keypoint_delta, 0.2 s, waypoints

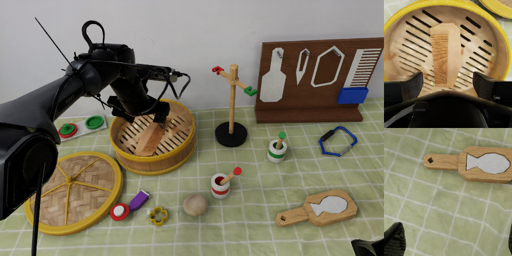R 230 368 154, -19 81 55, 95 1 32, 75. L -141 453 498, 8 95 30, -96 -1 28, 79. Camera 539, -5 70 71, 100 7 0

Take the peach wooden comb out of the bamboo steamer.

R500500501505501501497500497 L503501499504500498496500501
